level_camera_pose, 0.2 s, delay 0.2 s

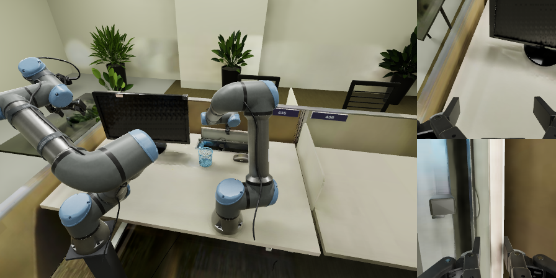R 142 827 1281, 6 94 33, 17 -34 93, 28. L -631 491 897, -8 87 48, 99 1 14, 88. Camera 921, 0 57 82, 100 0 0
R536707570506594533517466593028 L342623474492587548599501514088

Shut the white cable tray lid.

R534708564506594534517466592028
